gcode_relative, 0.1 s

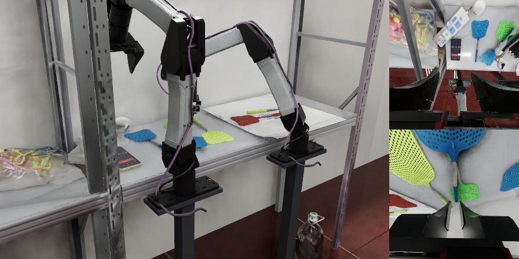R 377 -39 61, 5 -2 -100, 54 84 1, 23. L 279 281 303, 47 2 -88, 1 -100 -2, 87. Camera -787 749 580, 76 -53 -38, -57 -82 0

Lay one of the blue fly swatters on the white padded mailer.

T1 G91 G1 X0.0 Y0.1 Z0.6 A0.0 B0.0 C0.0 S23.6
